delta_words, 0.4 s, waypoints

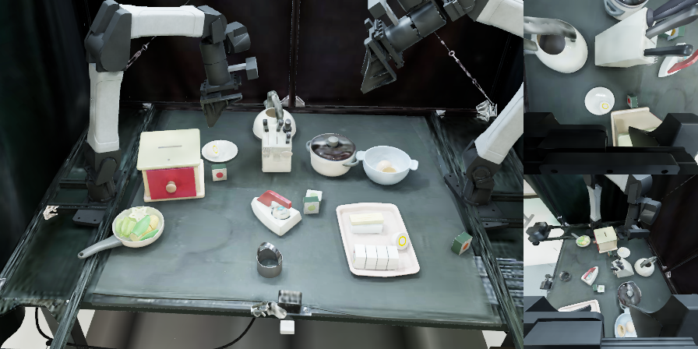R 227 531 981, -75 65 12, 16 1 99, 74. L -133 714 1121, 17 98 -14, 4 -15 -99, 74. Camera 846, 0 63 78, 100 0 0

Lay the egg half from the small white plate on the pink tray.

R right 3 down 2 away 3 cw 1 L left 8 down 36 away 13 cw 1 tipleft 4
